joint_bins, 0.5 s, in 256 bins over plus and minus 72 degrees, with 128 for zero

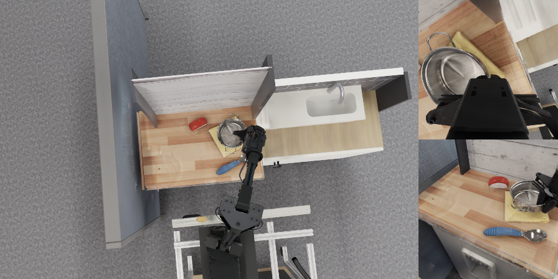R joints -21 22 18 16 49 -7, 319 -101 42, 9 15 -98, -43 -89 -17, 6. Camera 184 21 1293, 11 -1 -99, -9 -100 0

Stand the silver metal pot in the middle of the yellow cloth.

127 130 127 128 127 127 0
